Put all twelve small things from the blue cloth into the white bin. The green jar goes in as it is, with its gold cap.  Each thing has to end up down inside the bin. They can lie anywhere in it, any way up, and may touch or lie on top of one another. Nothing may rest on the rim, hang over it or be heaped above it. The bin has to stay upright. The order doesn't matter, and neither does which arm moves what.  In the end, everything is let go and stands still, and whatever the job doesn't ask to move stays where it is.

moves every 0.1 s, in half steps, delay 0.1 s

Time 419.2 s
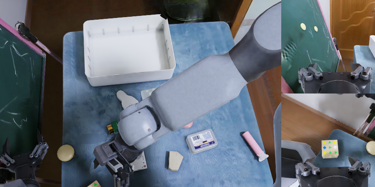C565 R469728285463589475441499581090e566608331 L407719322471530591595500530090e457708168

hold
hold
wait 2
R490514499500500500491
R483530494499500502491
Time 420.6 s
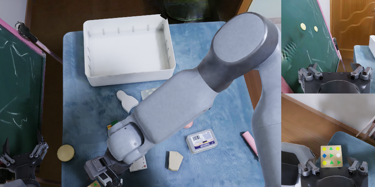C565 R462743280462589473441499581080e551617332 L407719322471530591595500530090e457708168

R498510499500500500460
R501504498500498500460
R501502503500500500460
R501502503500500500460
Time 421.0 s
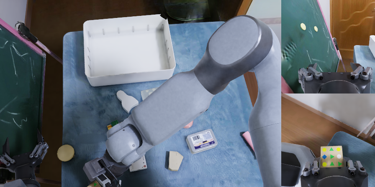C565 R461745279462589473441499580056e550619332 L407719322471530591595500530090e457708168

R501492503500500500460
R501482503500500500460
R501458503
R498440499
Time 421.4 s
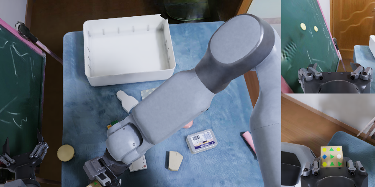C565 R462743280463589473441500581056e550617331 L407719322471530591595500530090e457708168

R496456499
R497482497
hold
hold
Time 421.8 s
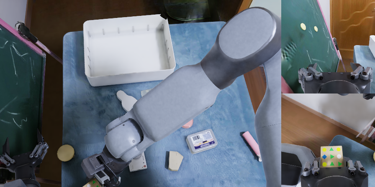C565 R461736280463589473441499580056e553612331 L407719322471530591595500530090e457708168

hold
R505484521502502501490
R510472544502504501490
R508472567502508501490
R506480572504508501490
R504484578503508503490e524470494
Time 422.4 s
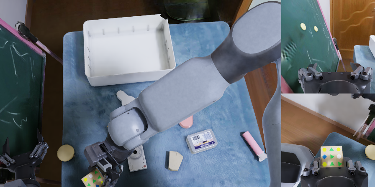C565 R463731290461589475444498583056e559608331 L407719322471530591595500530090e457708168

R505484576503508503490e520472492
R505488580504510501490
R504488578504510501490
R503488580504510501490
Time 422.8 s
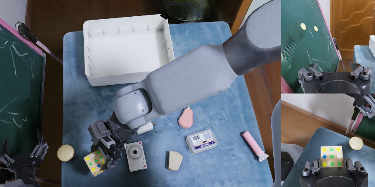C565 R464729302459589478448497585056e563604330 L407719322471530591595500530090e457708168

R501486579504510501490
R501486579503510503490
R503486580503508503490
R505488580504510501490
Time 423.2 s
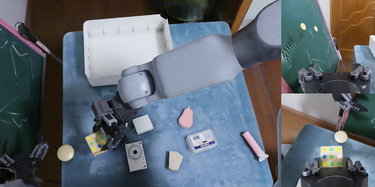C565 R464726319456588482454495589056e567603329 L407719322471530591595500530090e457708168

R503488580504510501490
R504486578503510503490
R505486580503510503490
R505488580504510501490
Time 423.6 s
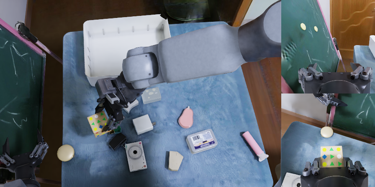C565 R465723333454588487460493591056e570603329 L407719322471530591595500530090e457708168

R503488580506510502490
R503486580506510502490
R506486579504510501490
R505486580503510503490
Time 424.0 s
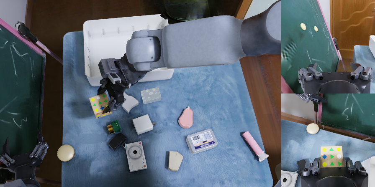C565 R465720348452588492466490594056e570603329 L407719322471530591595500530090e457708168

R506488579503510503490
R506490577502512501490
R505490576502510501490
R504490578504510501490
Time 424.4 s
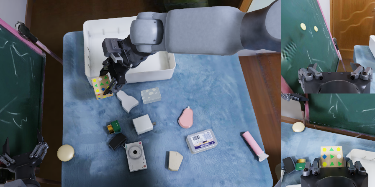C565 R466717363451587497473488596056e570604329 L407719322471530591595500530090e457708168

R504492578504510501490
R502496577503510503490
R500502577503510503490
R496512575502508501490
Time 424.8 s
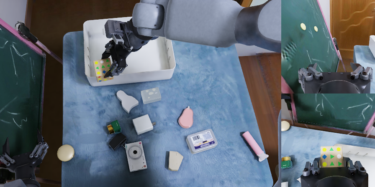C565 R467717378449586502480486597056e567607330 L407719322471530591595500530090e457708168

R491518573504508501490
R487532565503510503490
R489546560501510503490
R484558543501508503490
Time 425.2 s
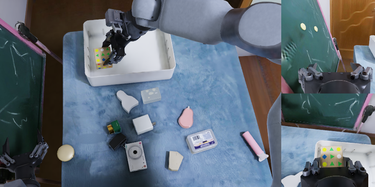C565 R465723391449586506486485598056e561615332 L407719322471530591595500530090e457708168

R483558534504506501490
R489540519
R490532511502504501490
R488532510
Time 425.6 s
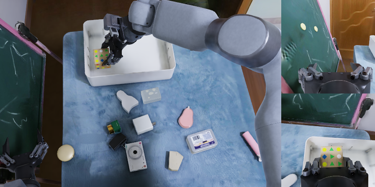C565 R463731396448585509489483598056e555623333 L407719322471530591595500530090e457708168

R490528503
R493522502
R492520506
R493524502
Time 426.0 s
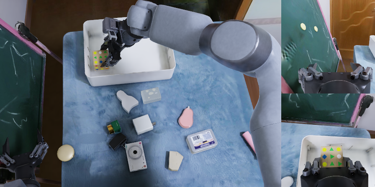C565 R461736396449585510490483598056e553626333 L407719322471530591595500530090e457708168

R492520499
R495514502
R493512502
R493514502
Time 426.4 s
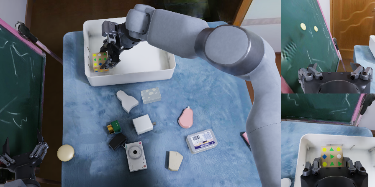C565 R460740396449585510490483598056e551630332 L407719322471530591595500530090e457708168

R494514500
R496510499499500502515
R497504501499500502515
R497500501500500500513
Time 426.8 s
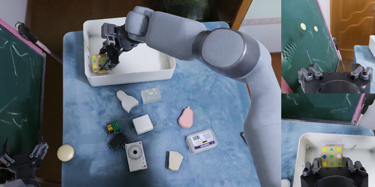C565 R460742396448585509490483598065e550632332 L407719322471530591595500530090e457708168

R498500499500500500505
hold
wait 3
R507478498
R514454497
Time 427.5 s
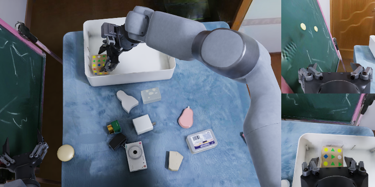C565 R460742396448585509490483598070e551630332 L407719322471530591595500530090e457708168

R533424491499498496500
R548410479498496493500
R553428470498496493500
R553454466500498494500
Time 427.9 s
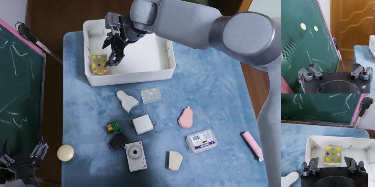C565 R466727394450586508488484598070e559619332 L407719322471530591595500530090e457708168

R554480456499496491500
R555484454498496493500
R557492453498496493500
R560498451499496491500
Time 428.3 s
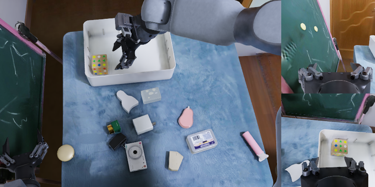C565 R477722386454588507486485598070e569609331 L407719322471530591595500530090e457708168

R556504450499496491500
R554508451498498493500
R556512450496498492500
R558512451496496492500
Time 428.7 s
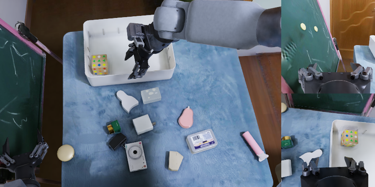C565 R487722376458591505483487598070e578604328 L407719322471530591595500530090e457708168

R556512452499496491500
R557512453499498491500
R554512449498496493500
R557512453498496493500
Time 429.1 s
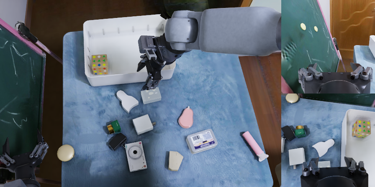C565 R499725366463593503480489597070e587601325 L407719322471530591595500530090e457708168

R556512450499496491506
R556512452499498491506
R556512452496498492507
R557512453496496492505
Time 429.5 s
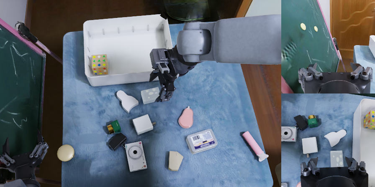C565 R510727356468595501478491597076e594599321 L407719322471530591595500530090e457708168

R556512452498496493506
R556512450498498493500
R556512450499498491505
R556510450499496491500
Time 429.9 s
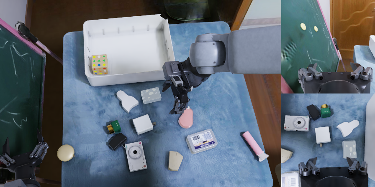C565 R520729348472596500476493597081e601597318 L407719322471530591595500530090e457708168

R554510449498496493500
R556512452498498493500
R556512452498498493500e520482480
R554512451498498493500e516480480
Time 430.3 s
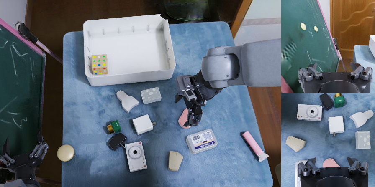C565 R531731337477597498473495596083e608596313 L407719322471530591595500530090e457708168

R556514450496496492500
R553516453498498495500
R534510470
R527510473499498496500e500488494
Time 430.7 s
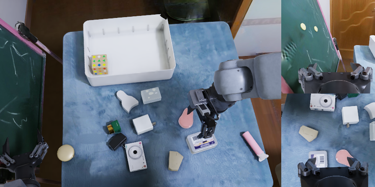C565 R540734330481598497471498596083e611594310 L407719322471530591595500530090e457708168

R527510478e493484495
R525508479
R521512484499500497500
R517514489
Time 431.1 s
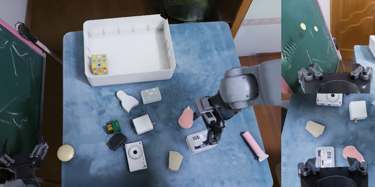C565 R544735326483598497470498596083e612592309 L407719322471530591595500530090e457708168

R515516486
R514514486499500497500e489496507
R513512488e485492507
R512512490
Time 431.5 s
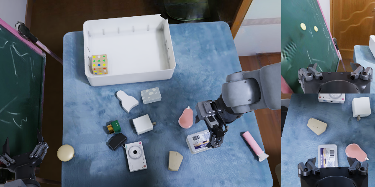C565 R546738324483599497470498596083e611593309 L407719322471530591595500530090e457708168

R513512488497500497500
R512510490
R508506494
R505504498
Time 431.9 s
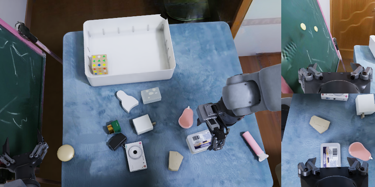C565 R548739322484599496470500595083e610592310 L407719322471530591595500530090e457708168

R504504499
R504502499
hold
hold
hold
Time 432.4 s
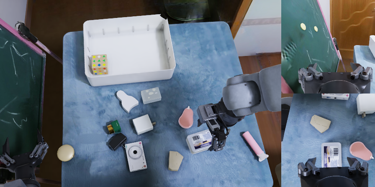C565 R548740322485599495470500595083e610593310 L407719322471530591595500530090e457708168

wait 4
R498520499
R496538499
R495548496
R492546497
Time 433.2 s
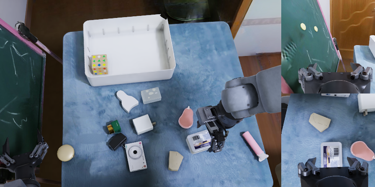C565 R548744322485599496470500596083e609595312 L407719322471530591595500530090e457708168

R492534497500498500491
R494522498500498500491
R496510499500500500460
R496504499500500500460
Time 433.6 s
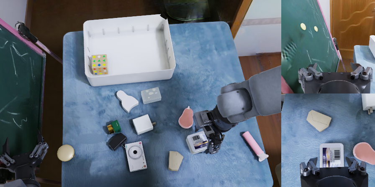C565 R548750322485599496470500595072e606600316 L407719322471530591595500530090e457708168

R496500501500500500460
R498500499500500500460
R498490499500500500460
R498480499500500500460
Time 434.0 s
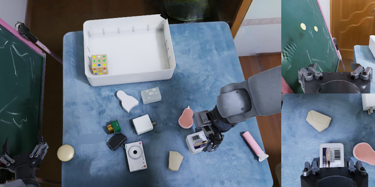C565 R547750322485599496470499595060e606599316 L407719322471530591595500530090e457708168

R499458497
R501444496
R498462499
R498488499e496484494
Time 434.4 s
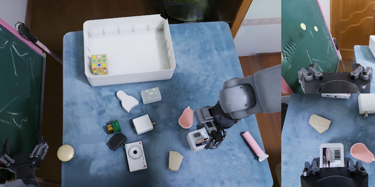C565 R547742323485599496470499595060e608595312 L407719322471530591595500530090e457708168

R502500494e493492502
hold
hold
hold
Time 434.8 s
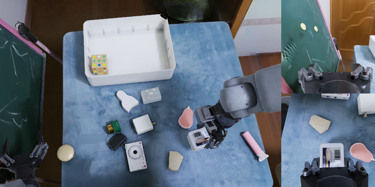C565 R547742322485599496470499595060e608593312 L407719322471530591595500530090e457708168

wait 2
R494486511
R489472524
R479468546502502501490
R472470560502504501490
R469472568
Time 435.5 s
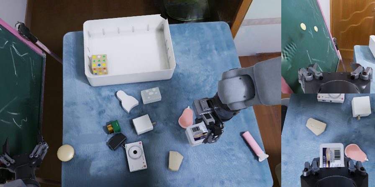C565 R544736328485599495471500596060e605590312 L407719322471530591595500530090e457708168

R469474568502504501490
R470478566
R470478566502504501490
R468478565
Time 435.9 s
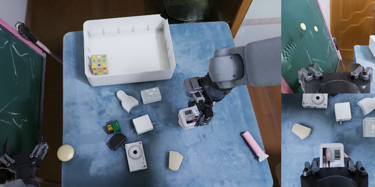C565 R538731341485599496474500596060e600589314 L407719322471530591595500530090e457708168

R468478565500504500490
R468480565500506500490
R469480568
R470480566502504501490
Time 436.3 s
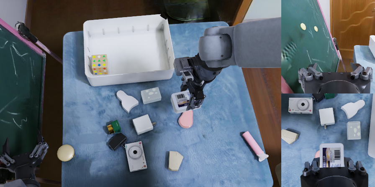C565 R533728351485599496476500597060e594589317 L407719322471530591595500530090e457708168

R469480568
R468480565500504500490
R467480567500506500490
R467478567
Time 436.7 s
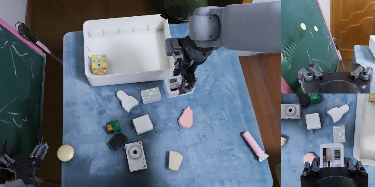C565 R526723365485599496479500598060e586590320 L407719322471530591595500530090e457708168

R470478566502504501490
R469480568
R467482567502504501490
R467486567502506501490
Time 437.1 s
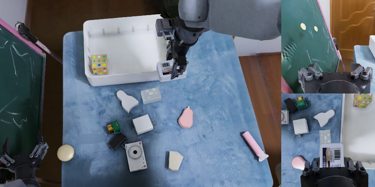C565 R520719377484599497482500598060e577592324 L407719322471530591595500530090e457708168

R467490567
R469502568500504500490
R467510567500506500490
R472530560
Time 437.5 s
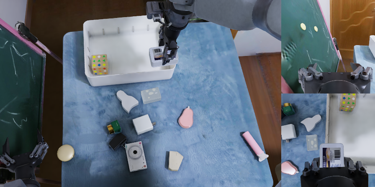C565 R515718388484599497484500599060e569598327 L407719322471530591595500530090e457708168

R474542554502504501490
R484558539
R487562529500504500490
R492568516500506500490
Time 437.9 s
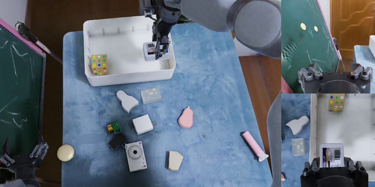C565 R510729398485599498487500599060e559610331 L407719322471530591595500530090e457708168

R494566511
R497544503
R497532503
R494530504
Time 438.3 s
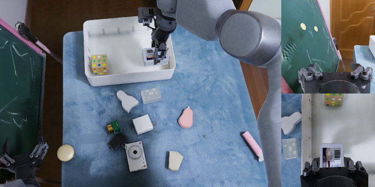C565 R510738400484599499489499599060e556619332 L407719322471530591595500530090e457708168

R498536499
R499532497
R497524501
R496520501
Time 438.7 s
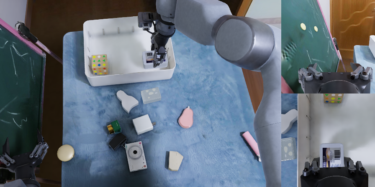C565 R510744400485599499489499599060e555622333 L407719322471530591595500530090e457708168

R498516499
R498516499
R497516501
R496516501
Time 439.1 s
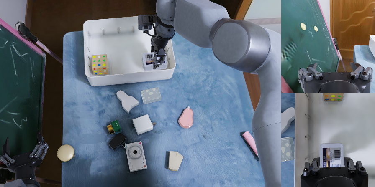C565 R510748400485599499489499599060e554625333 L407719322471530591595500530090e457708168

R496510499499500502516
R496506499499500502516
R498502499500502500514
R500502500500502500505
